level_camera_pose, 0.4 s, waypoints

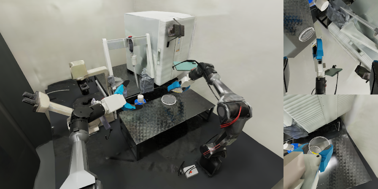R 235 557 821, -22 76 61, 97 14 18, 97. L -39 441 614, 56 25 79, -46 -70 55, 131. Camera 779, 0 59 81, 100 0 0
R559639455478576561597514518097 L490610403556525579454430555131

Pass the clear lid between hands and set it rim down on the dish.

R559639455478577560597514517087 L501610403570520568449447568130
